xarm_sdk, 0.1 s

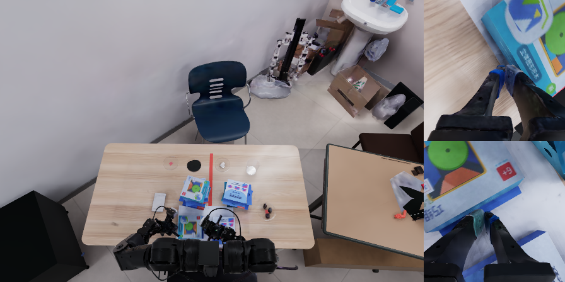R 179 48 16, 32 59 -74, 88 -47 1, 0. L 176 194 14, 17 -45 -88, -54 -79 30, 0. Camera -87 3 1370, 50 1 -86, 1 -100 0
right.set_servo_cartesian([178.8, 48.2, 15.9, 178.9, -42.2, 62.8])
right.set_gripper_position(0)
left.set_servo_cartesian([176.1, 193.8, 13.6, 161.0, -22.0, -26.8])
left.set_gripper_position(0)

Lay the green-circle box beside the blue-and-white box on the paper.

right.set_servo_cartesian([176.5, 39.1, 39.2, 179.5, -42.0, 62.0])
left.set_servo_cartesian([178.1, 203.7, 38.8, 161.4, -21.9, -26.6])
